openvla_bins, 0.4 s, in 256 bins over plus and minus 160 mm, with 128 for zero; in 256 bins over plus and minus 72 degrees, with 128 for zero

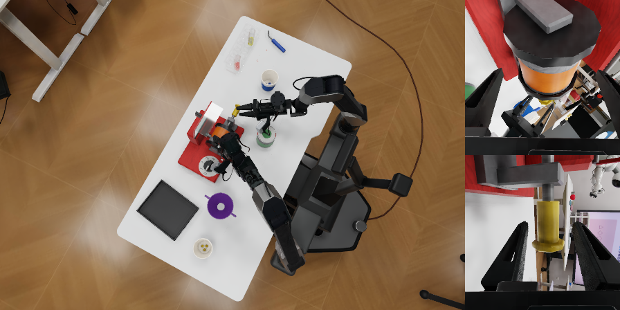R 36 -186 1329, -97 4 25, -25 -36 -90, 44. L -34 -47 1261, -31 -37 87, -72 -51 -47, 95. Camera 1357, -1 -23 -97

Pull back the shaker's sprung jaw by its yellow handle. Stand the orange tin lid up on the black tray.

111 128 133 128 128 128 119 120 115 153 128 128 128 255
